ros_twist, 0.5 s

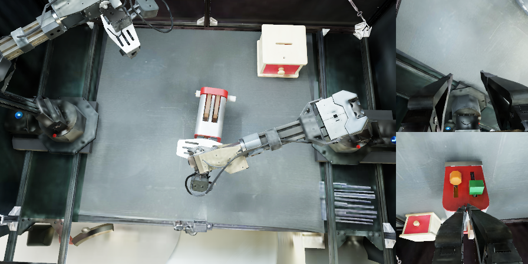R -65 -14 146, 42 -6 -91, 12 99 -1, 0. L 173 226 257, 4 -7 -100, -82 -57 0, 41. Camera -277 1 1035, 26 2 -97, 4 -100 -1

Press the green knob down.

right_twist: {linear: {x: 0.003, y: 0.020, z: -0.068}, angular: {x: 0.00, y: 0.00, z: 0.00}}
right_gripper: {position: 0.000}
left_twist: {linear: {x: 0.000, y: 0.000, z: 0.000}, angular: {x: 0.00, y: 0.00, z: 0.00}}
left_gripper: {position: 0.042}
